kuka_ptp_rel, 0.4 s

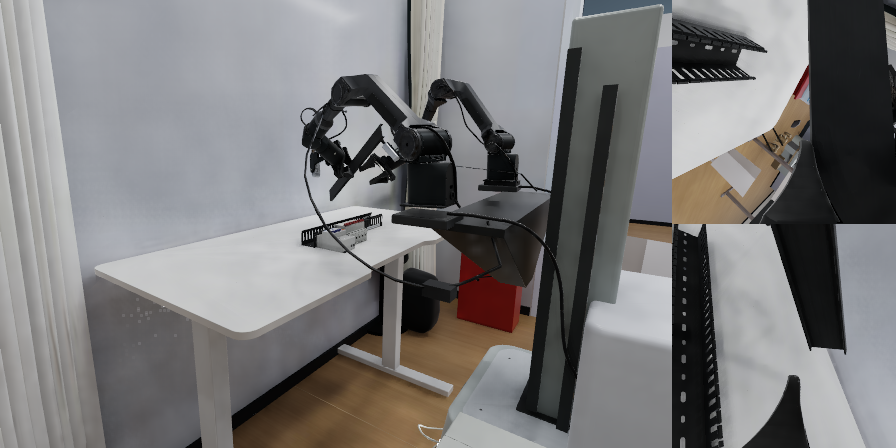R joints -13 129 -62 -80 -59 -12, 449 -218 190, 53 74 -41, 78 -23 58, 69. L joints -21 144 -114 -67 60 -11, 435 -73 220, -7 -85 -51, 43 -49 76, 51. Camera -316 1052 314, 57 -79 -21, -81 -58 0

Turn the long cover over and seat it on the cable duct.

R: PTP_REL {A1 -6.05, A2 2.15, A3 1.68, A4 -2.63, A5 1.88, A6 -4.83}
R: GRIP(70.2)
L: PTP_REL {A1 0.36, A2 3.79, A3 -3.61, A4 4.36, A5 2.97, A6 13.47}
L: GRIP(11.0)
